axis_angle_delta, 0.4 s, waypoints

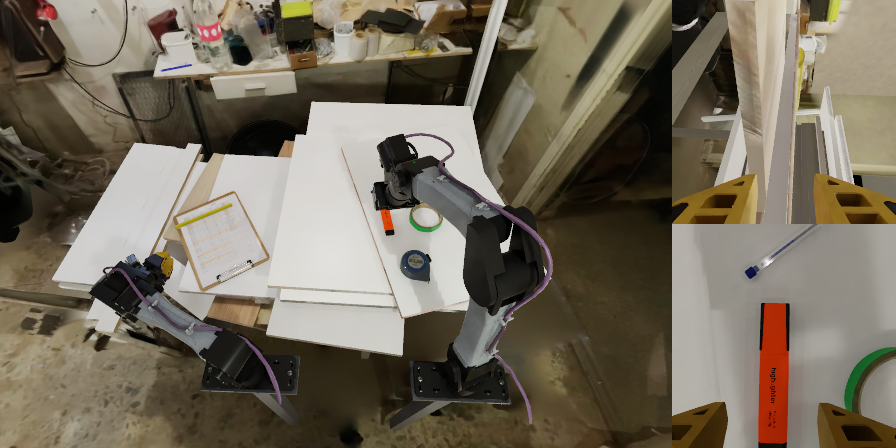R 408 -83 118, 44 4 -90, 16 -99 3, 40. L 365 596 -166, 92 -40 -5, 6 1 100, 25. Camera -162 37 849, 56 2 -83, 4 -100 0

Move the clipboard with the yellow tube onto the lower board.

done
